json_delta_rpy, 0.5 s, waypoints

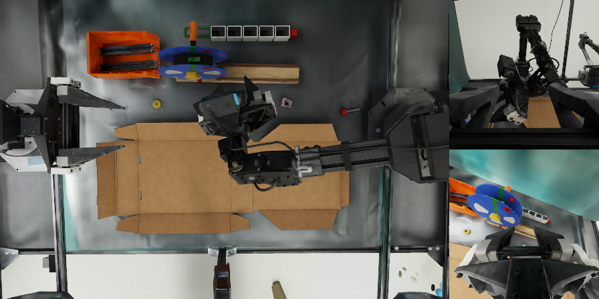R 88 -25 157, 81 3 -58, 24 -93 28, 49. L -4 177 328, -2 -100 1, -100 2 0, 54. Camera -22 5 864, -3 -1 -100, 0 -100 1

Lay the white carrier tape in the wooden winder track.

{"right": {"position": {"x": 32.7, "y": -63.1, "z": -1.8}, "rotation": {"roll": -11.9, "pitch": 15.7, "yaw": 12.5}, "grip": 0.92}, "left": {"position": {"x": 0.0, "y": -0.2, "z": 0.1}}}
